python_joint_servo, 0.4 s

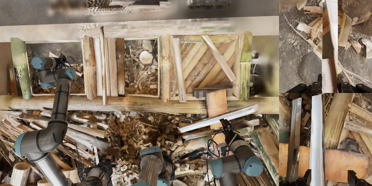R joints 3 -90 122 -117 -70 -4, 248 -605 295, 34 11 -94, 93 10 35, 72. L joints 89 -25 62 -127 -89 -46, 804 336 19, 1 1 -100, -71 70 0, 31. Camera 586 -403 1446, -7 17 -98, -21 -97 -15
right.servo_j([0.059, -1.572, 2.127, -2.036, -1.223, -0.069])
right.gripper.move(0.072)
left.servo_j([1.553, -0.443, 1.074, -2.214, -1.560, -0.804])
left.gripper.move(0.031)

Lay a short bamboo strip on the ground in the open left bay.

left.servo_j([1.552, -0.439, 1.075, -2.220, -1.561, -0.800])
left.gripper.move(0.053)
